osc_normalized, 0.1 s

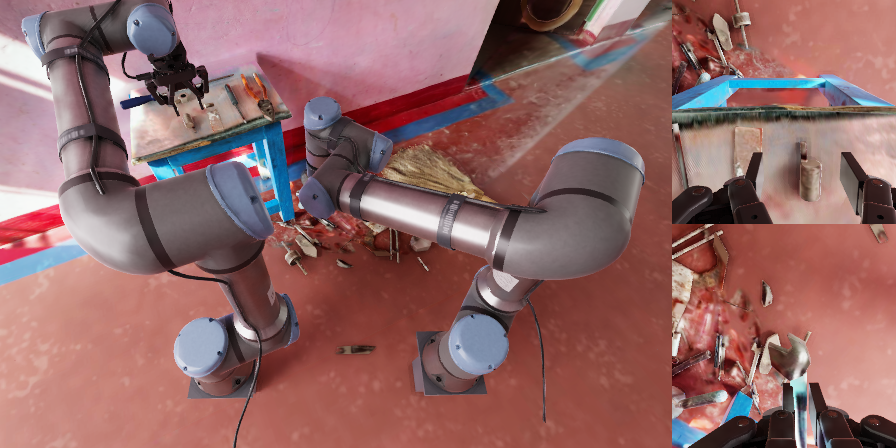R 390 43 457, 0 0 -100, -88 48 0, 12. L 543 379 641, 0 0 -100, -42 91 0, 55. Camera -182 36 1254, 53 -3 -85, -2 -100 3

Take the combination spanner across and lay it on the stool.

[0.072, -0.010, 0.126, -0.002, -0.004, 0.047, 1.00, 0.000, 0.000, 0.000, 0.000, 0.000, 0.000, -0.25]
